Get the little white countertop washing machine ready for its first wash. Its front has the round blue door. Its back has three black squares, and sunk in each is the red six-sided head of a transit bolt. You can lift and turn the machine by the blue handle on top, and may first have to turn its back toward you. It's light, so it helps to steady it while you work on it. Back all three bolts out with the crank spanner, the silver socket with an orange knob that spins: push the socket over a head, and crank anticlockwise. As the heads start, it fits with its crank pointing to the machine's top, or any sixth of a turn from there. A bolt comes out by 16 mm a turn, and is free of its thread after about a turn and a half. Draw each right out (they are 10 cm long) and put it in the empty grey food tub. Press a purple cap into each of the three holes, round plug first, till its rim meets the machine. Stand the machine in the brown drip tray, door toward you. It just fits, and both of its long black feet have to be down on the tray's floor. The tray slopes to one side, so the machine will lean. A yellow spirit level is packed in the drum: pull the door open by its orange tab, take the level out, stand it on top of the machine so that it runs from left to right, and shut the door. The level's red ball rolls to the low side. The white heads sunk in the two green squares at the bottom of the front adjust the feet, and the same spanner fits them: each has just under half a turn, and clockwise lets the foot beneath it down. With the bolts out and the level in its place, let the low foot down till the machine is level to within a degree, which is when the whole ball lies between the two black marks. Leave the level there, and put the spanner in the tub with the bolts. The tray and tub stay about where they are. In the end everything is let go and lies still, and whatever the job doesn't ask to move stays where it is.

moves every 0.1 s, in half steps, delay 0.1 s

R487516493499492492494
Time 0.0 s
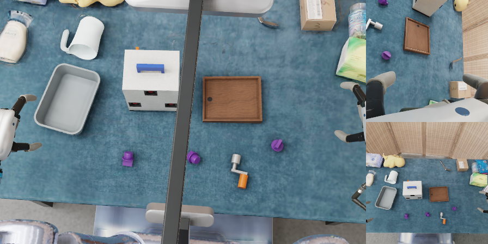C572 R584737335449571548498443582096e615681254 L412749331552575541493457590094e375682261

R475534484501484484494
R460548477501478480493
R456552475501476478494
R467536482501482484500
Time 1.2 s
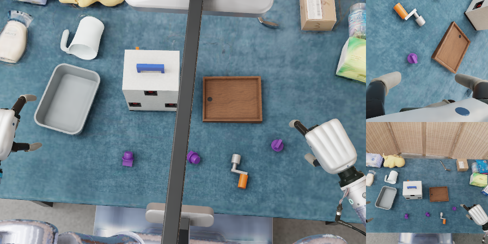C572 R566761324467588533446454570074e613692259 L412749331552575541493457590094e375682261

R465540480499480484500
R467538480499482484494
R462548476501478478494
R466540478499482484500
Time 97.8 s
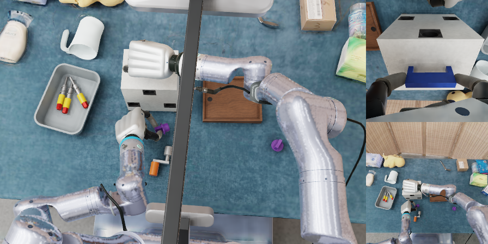C572 R477758371500595531400500501069e552678313 L480794341569572511455530584006e421738278

L475498510491466491498
L478498507491466489498
L480498507491464489498e514490535
L480498507491464491498e516488537
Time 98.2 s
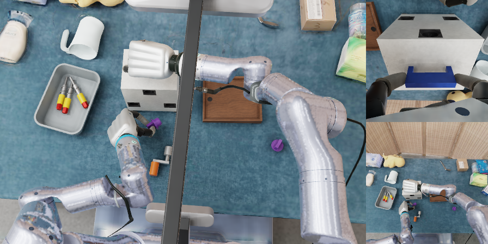C572 R477758371500595531400500501069e552678313 L475793343570567526438540567006e424737283

L478498507493466492498
L478500507493464490498
L482500505491464489498
L484500505491466491498
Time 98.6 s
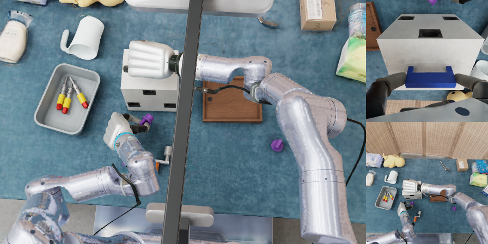C572 R477758371500595531400500501069e552678313 L470793345566563541425547547006e428735288

L484500505491464491498e516488527
L486500503491464489498
L482498505491466491498
L484500503491464489498
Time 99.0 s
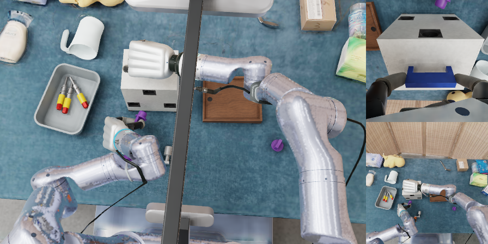C572 R477758371500595531400500501069e552678313 L467793346558561554420555523006e431733292

L488500503493466488498
L488500501491466489498
L494500504493478492498e502482526
L499500510498490498498e496478528
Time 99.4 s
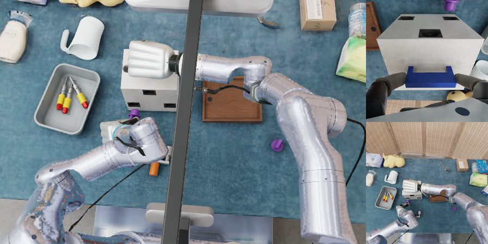C572 R477758371500595531400500501069e552678313 L464793347549560563422562501006e433732295

L499500514500496500498
L499500514498496498498
L499500512e493480522
L499500508e491482519
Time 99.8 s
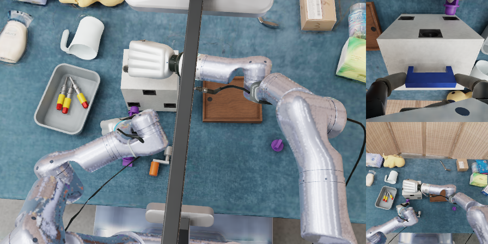C572 R477758371500595531400500501069e552678313 L464793349547560565422563498006e433729298

hold
hold
hold
L500500506502496502498
L499500512502494502498
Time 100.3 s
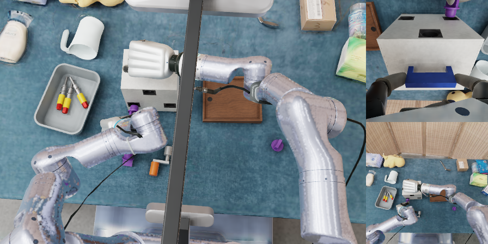C572 R477758371500595531400500501069e552678313 L463793350546560565422562498006e432727301

L501500512
L501500512e494474526
L501500512e492468531
L501500514
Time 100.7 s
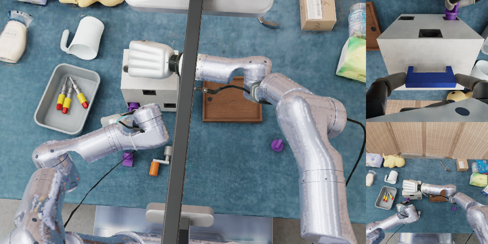C572 R477758371500595531400500501069e552678313 L463793352545560566422562497006e433724303

L501500514
L501500512
L503498508e497484514
L502498504e497484512
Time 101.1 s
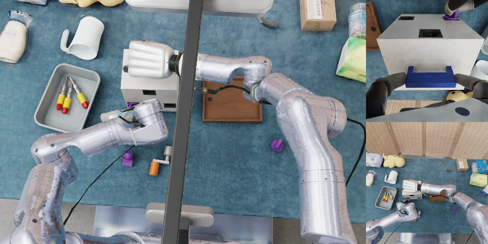C572 R477758371500595531400500501069e552678313 L463793354545560566422562496006e432722306

hold
hold
hold
R500500500500500500527 L502500502502500500519
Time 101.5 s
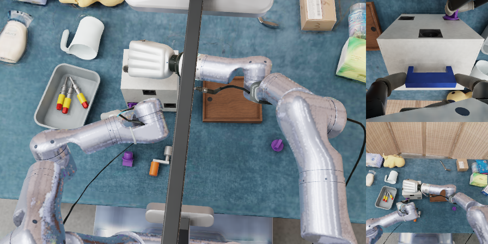C572 R477758371500595531400500501069e552678313 L463793354545561566422562497006e432721307

R500500500500500500527 L502500502502500500519
R500500500500500500519 L500498502500500500508
R498498498500500500506
hold
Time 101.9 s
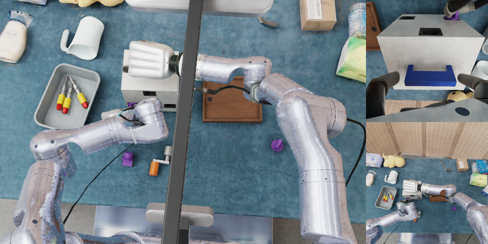C572 R477759370501595531400501501084e552678313 L464793355546560566422562497013e432721307

R498496502
R498496502
R500468494 L492492472
R499442486 L484482447500498496500
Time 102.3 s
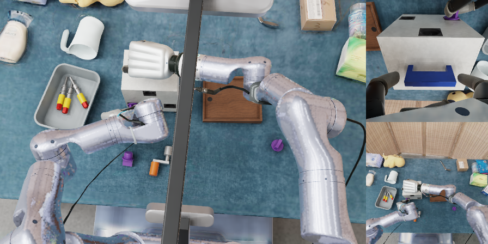C572 R477757369501595530400501501084e554676313 L463792353545560566422562497013e431721306

R527452482496504502496 L485484453495492490505
R556480474494506502500 L486490471491484485505e462486503
R568498471492506503500 L491490481493484482500e464478508
R564504474492508505493 L493492482493486484506
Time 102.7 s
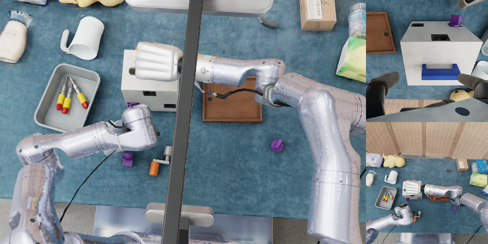C572 R485751364500596527400499503084e561668311 L461789345545558568429569487015e424721305

R565514476492510503493 L495494482491484483506
R567520476492510501500 L495494482491484483505
R541510485496506500500 L495496490495490490500e478486501
R543516485494506502491 L495496490495488490505e476484504
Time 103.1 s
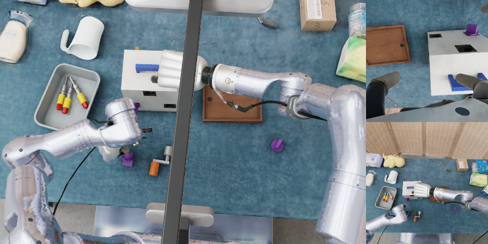C572 R496754360501597523400499509080e570667309 L459788342543558569438575476018e418720303

R555522480494508502491 L497494488493486484500
R569532477492512501500 L495494484493484482500
R541520485494508500500 L497496490495490490500
R539522485496508500491 L497498490495490488505
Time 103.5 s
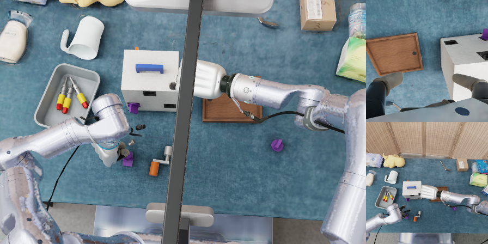C572 R507758356501598519401498515071e577669306 L459787340542557571448579468019e414719301

R551528481494508502490 L495496488493486484505
R565536476492512503500 L495496486493482482500
R541522485496506500500 L499496492495490490500
R537524484494508500490 L499498492495490490505e481496491
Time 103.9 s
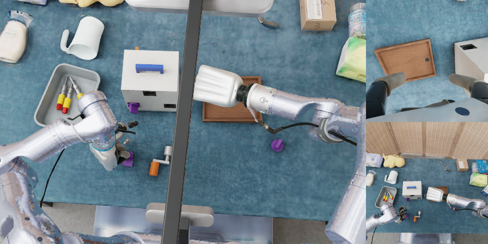C572 R516764352501599515402497520062e583672304 L458787337541556572459582460021e410720298

R547530481496510502490 L497498490495486484505e477498484
R562542474492512503500 L495496488493484482500
R537526482494508500500 L497496492495488488500
R535526484496508500491 L499498492495488488505
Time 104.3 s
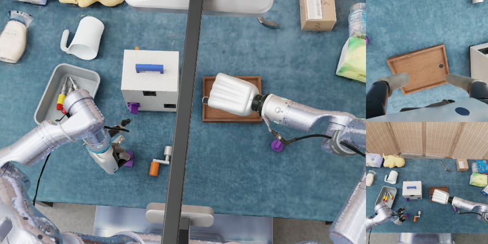C572 R525770349501599513404497527052e587675301 L457786335539555574471583453022e406721294

R545532477494510502491 L499498490495486484505
R560544472492512503500 L499498486493484482500
R537528482494506502500 L501500492495490488500
R535526480496508500490 L503500492495490488505
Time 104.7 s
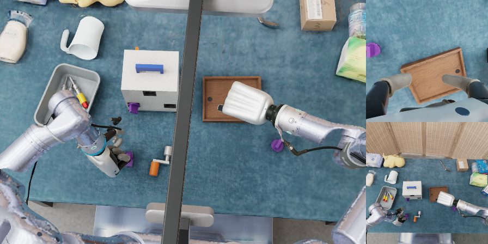C572 R535776345500600508406497533043e592680298 L456786333537555575483583448024e403722290

R545530477496510500490 L503500490495486484505
R558542468492514503500 L501500486493482482500
R535526482496508502500e521522479 L503500492495490488500
R535526480496508500495 L503500492495490488505
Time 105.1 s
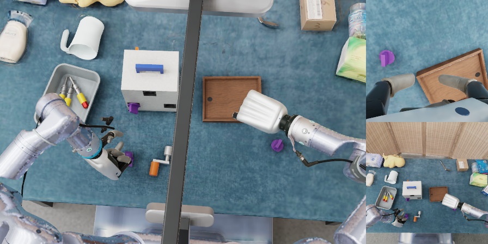C572 R543782341500600506408497540034e596684294 L456786331535554576496582443025e401724284

R545530477496510500495 L503500490495484484505
R560540470494512500500 L501500486493482480500
R535524480496508500500 L503500492495490486500
R535524480496508500500 L501502492495490488505
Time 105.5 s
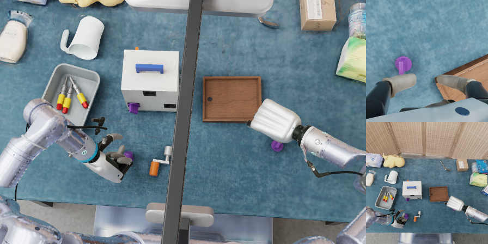C572 R553787337500600503411498546029e599688290 L456786329533554577510580440027e400726279

R545530477494510500500 L503500490495486484505
R560542470494512498500 L503502488493482482505
R533526480496506500500 L504502494495488488500
R509510489 L503502490495486484505
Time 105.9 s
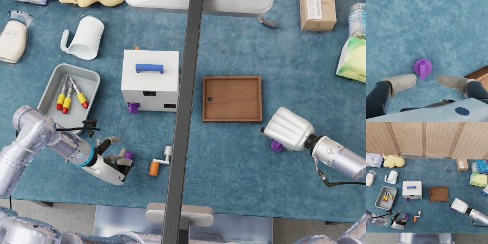C572 R562793333500600500415500552029e601692287 L457787327531554578523576439029e400728273

L505502484492478476505
L505506480488472473506
L505506482488472473505e497504450
L505508484488472473506e495502450
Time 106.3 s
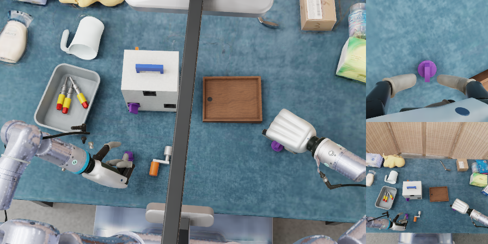C572 R561793333500600500415500552029e601692286 L458787323528554580546565440032e400730264

L503510482488474473505
L503510482488472473506
L503510484488472475505
L503512486488472475506e509502457
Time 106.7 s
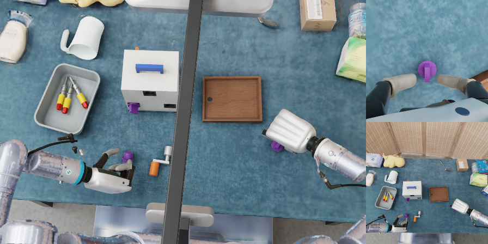C572 R561793333500600500415500552029e601692286 L458790319523556580567550446036e402731254

L503514486488472475505e505500460
L501516486488470475505
L503518488488470475500
L503518490488472473500
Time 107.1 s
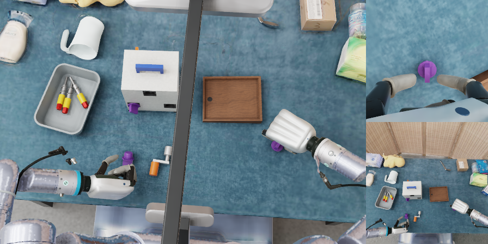C572 R561793333500600500415500552029e601692286 L459793317517559579585532458038e404732247

L501520492488472473500e509500479
L502520494488474475500e503498486
L498522494491476481500
L500516496493482484500
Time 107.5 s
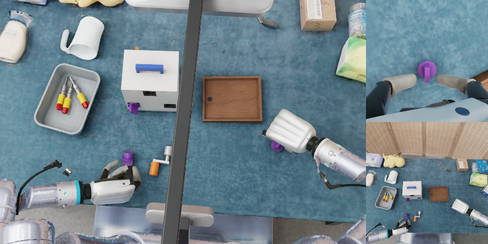C572 R561793333500600500415500552029e601692286 L459797315513562578595514472038e407733243

L502512498495486486500
L500510502495488486500e494498506
L500512502495488486500e491498511
L498516502495488488500
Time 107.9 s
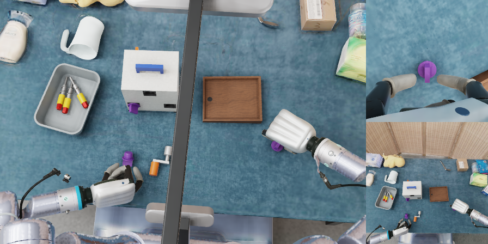C572 R561793333500600500415500552029e601692286 L459799315512563577598504481038e409734243

L500512500495490490500
L504502500498496494500
Le494496502
hold
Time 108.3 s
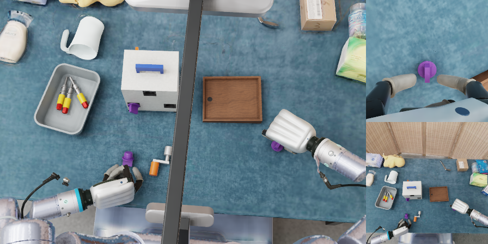C572 R561793332500600500415500552029e601692286 L459801315512564576599499485039e409734244

hold
hold
hold
hold
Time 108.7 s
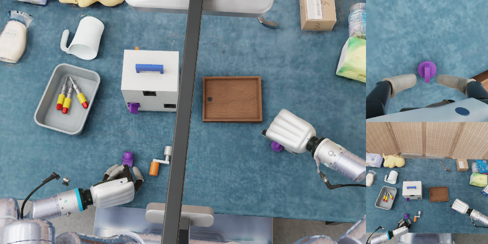C572 R561793332500600500415500552029e601693286 L459801315512564576599500485039e408734245

hold
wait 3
R500512500 L501506508
R502520500 L501510516
R502522500 L503510518
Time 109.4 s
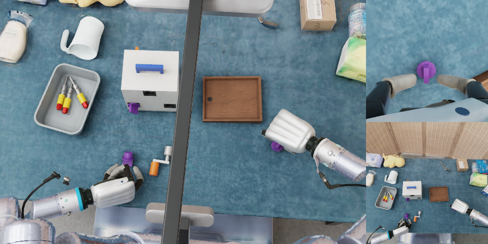C572 R561795333499600500414500552029e601694286 L459802316512564576599500485039e408735246

R502518500 L505508514
R502514500 L505506510
R502514500 L503506510e487496517
R502514500 L503506512e485494519
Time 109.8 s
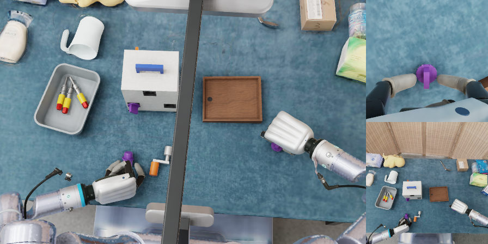C572 R561798333500600500414500552029e600698286 L460803319512563576599500485039e408735250

R502514498 L499508510
R502510498 L500504506
R502504500500502498473 L500502502500500500460
R504500500500502498473 L500500500500498500460
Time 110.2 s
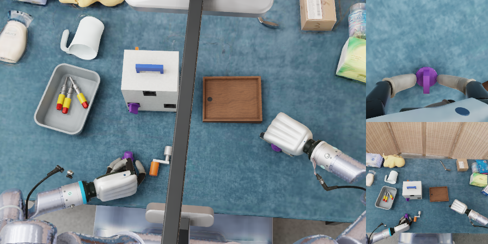C572 R561800332500600500414500552007e599699286 L460804320512564576599500485024e407735252

R504498504 L500500500500498500481
R504498506 L500500500500500500480
R504500504 L502500500500500500480
R504500504
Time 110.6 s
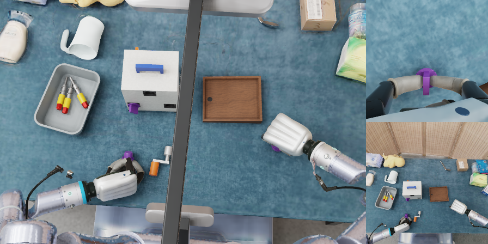C572 R561800332500600500415500552007e599699286 L460804320511564576599500485025e407735252

hold
hold
hold
L502476502498500502490
L504450506498498504490
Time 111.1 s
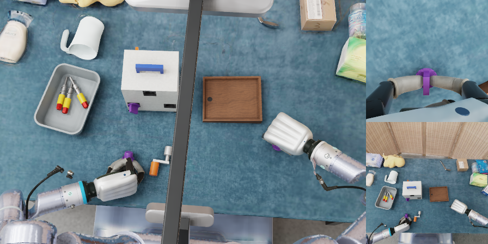C572 R561800333500600500415500552007e599699286 L460803320511565575599500486025e406734250

L513458519497494520490
L524482530490488533490
L529484540492488537490
L527484540492488537490e439464548
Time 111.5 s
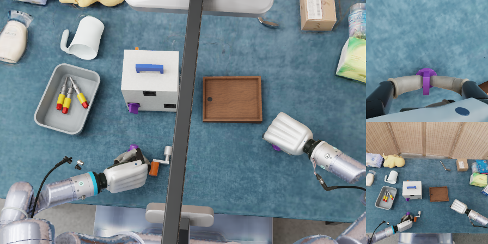C572 R562800333500600500415500552007e599699286 L465797325494572569598516492025e401729246

L522492535492492537490e428456595
L516486529502496524490
L520484525505502520490
L515488521499498518490
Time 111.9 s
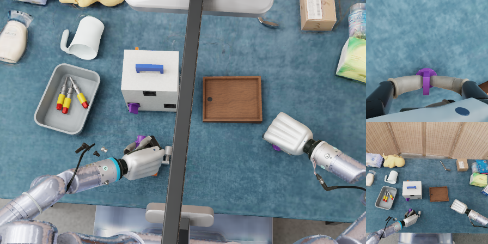C572 R562800333500600500415500552007e599699286 L470796329477575562595531497025e396726257

L520484535502498530490e563556512
L527488538496492536490e594572532
L533486538494492536490
L534490534490492537490
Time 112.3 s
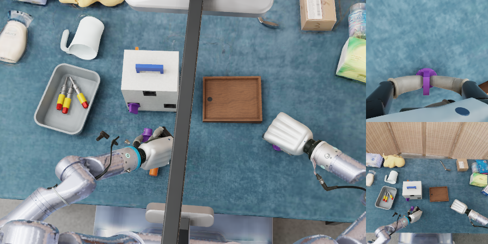C572 R562800333500600500415500552007e599699286 L475794336457570557586552501025e409734267

L536492528488490537490
L536496524488490537490e587484631
L538498524488492537490e585460633
L534496528488492535490
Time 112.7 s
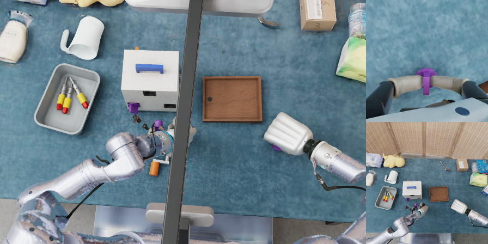C572 R562800333500600500415500552007e599699286 L482794340436562545570571501025e428735287

L519496519493496522490
L519498511493494518490e556460552
L517502511491492521490e564448558
L519496519493496520490
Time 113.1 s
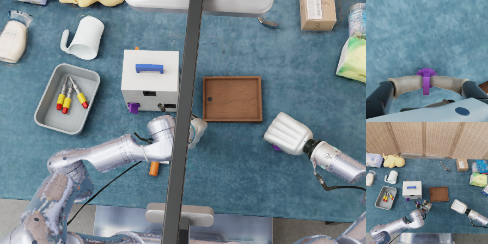C572 R562800333500600500415500552007e599699286 L486794343424553538557582500025e442727301

L511498511497496512490
L505498510498498506490
L503500510e512468525
L505498514498498504490e512460529
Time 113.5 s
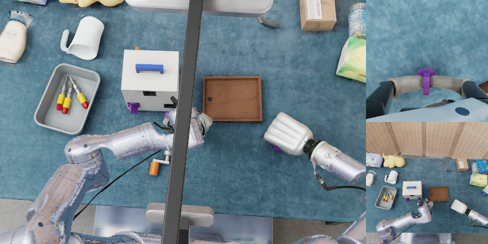C572 R562800333500600500415500552007e599699286 L488794345420550534553585499025e450721306

L501496520
L503496518498498504490
L503498514e519472515
L503498508e509478513
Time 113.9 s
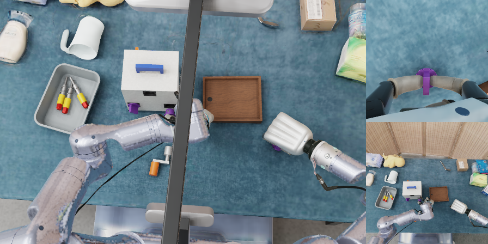C572 R562800333500600500415500552007e599699286 L489793348419548533550586498025e452716309

L498498506
L498498504
L498498504
L498498502
L500498502
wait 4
L498500506504500500490
L497500512506502498490
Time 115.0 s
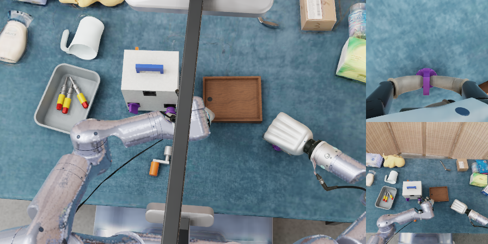C572 R562800333500600500415500552007e599699286 L489793349419547534550587499025e452714311

L497500514
L499500514e497480512
L501500514e501476514
L501498516
